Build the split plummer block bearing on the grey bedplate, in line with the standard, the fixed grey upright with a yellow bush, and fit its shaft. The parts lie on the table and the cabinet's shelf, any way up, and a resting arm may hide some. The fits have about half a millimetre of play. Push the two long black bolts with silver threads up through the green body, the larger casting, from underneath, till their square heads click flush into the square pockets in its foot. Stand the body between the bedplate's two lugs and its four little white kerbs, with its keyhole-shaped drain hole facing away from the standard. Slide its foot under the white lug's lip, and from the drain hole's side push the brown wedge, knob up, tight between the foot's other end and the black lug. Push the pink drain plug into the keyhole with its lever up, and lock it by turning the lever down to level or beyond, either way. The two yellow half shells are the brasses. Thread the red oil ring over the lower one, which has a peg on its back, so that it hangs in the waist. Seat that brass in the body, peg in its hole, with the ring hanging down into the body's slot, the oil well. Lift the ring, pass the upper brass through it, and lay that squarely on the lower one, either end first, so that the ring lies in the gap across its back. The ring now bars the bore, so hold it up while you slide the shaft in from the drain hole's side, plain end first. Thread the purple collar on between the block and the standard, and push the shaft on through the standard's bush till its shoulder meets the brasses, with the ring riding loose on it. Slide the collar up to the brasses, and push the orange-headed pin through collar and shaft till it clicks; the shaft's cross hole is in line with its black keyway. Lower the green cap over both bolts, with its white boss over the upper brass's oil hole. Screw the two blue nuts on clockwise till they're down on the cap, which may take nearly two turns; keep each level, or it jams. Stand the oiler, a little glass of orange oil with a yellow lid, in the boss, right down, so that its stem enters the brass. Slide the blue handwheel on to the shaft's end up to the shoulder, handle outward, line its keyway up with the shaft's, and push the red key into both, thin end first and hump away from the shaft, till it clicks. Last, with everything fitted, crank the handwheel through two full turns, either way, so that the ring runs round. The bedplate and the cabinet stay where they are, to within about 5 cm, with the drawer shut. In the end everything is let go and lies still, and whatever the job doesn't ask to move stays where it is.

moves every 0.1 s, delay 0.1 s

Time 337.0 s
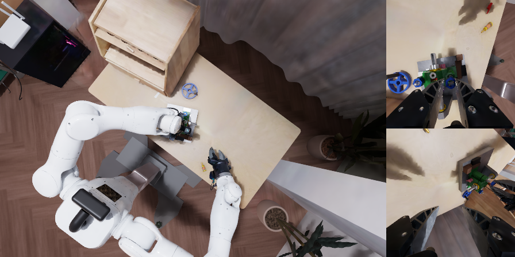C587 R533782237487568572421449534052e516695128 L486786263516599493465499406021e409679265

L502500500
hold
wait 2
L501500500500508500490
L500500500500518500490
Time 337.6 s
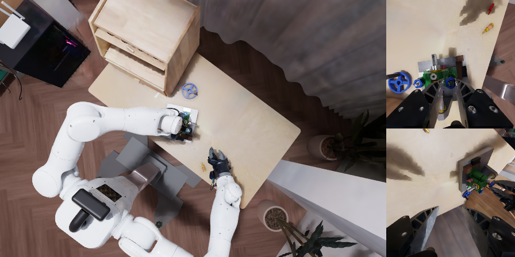C587 R533782237487568572421449534052e516695128 L486786262515598492457499410021e411678263

L500500501501521500490
L500500502501520500490
L500501502501520500490
L500501502501521500490
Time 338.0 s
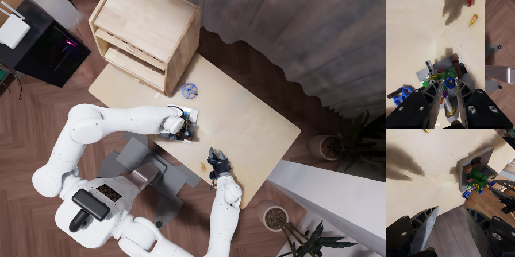C587 R533782237487568572421449534052e516695128 L486786262513599489434500425021e413678262

L500500501500521500490
L500500502500520500490
L499501502501520500490
L499501501501521500490
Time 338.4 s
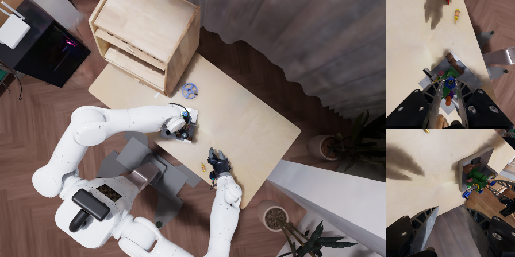C587 R533782237487568572421449534052e516695128 L486786262509599485412501453021e415679260

L500501501501521500490
L500501501501520500490
L500501501500520501490e504509501
L499501501500521501490e504510502
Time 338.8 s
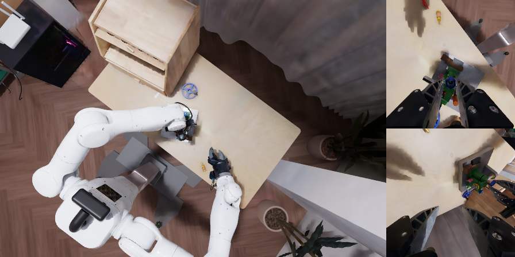C587 R533782237487568572421449534052e516695128 L486786263503599485402500479022e417681259

L502500499500521499490
L501500500501521500490
L500501499500521501490
L501501500500520500490
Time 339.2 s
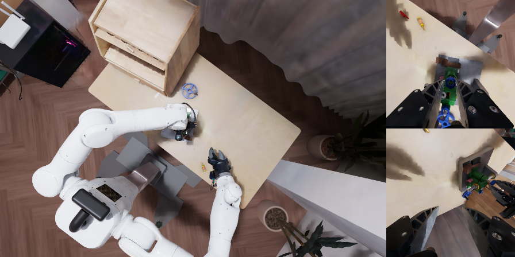C587 R533782237487568572421449534052e516695128 L486786262499599484401500512022e419684258

L501500501501520500490
L500500500501521500490
L500501500501521500490e502508501
L500501501500521500490e502509502
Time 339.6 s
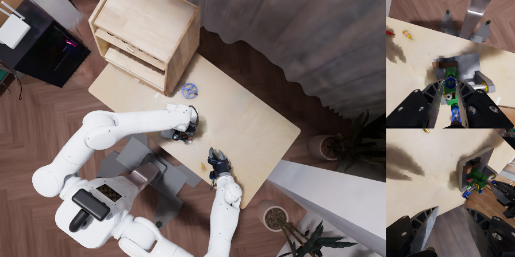C587 R533782237487568572421449534052e516695128 L486787263494599488409499542022e421686257

L501500499499520500490
L502500500501520500490
L502500498500512500490
Le498505504
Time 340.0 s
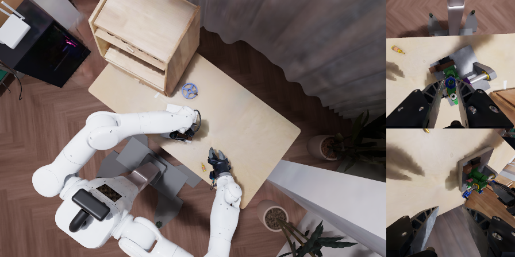C587 R533782237487568572421449534052e516695128 L486787263490599489423500564022e422688257

Le497504505
hold
hold
hold
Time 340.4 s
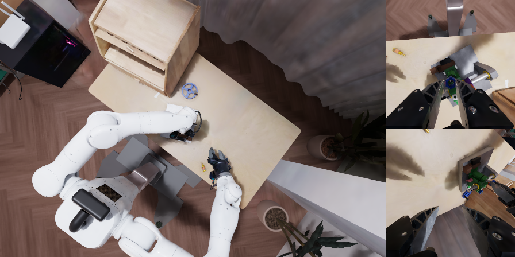C587 R533782237487568572421449534052e516695128 L486787263491599489423500564022e422689258

hold
L499503502500500500508
L499506502
L500507500
L500506500
L500505500e497508506
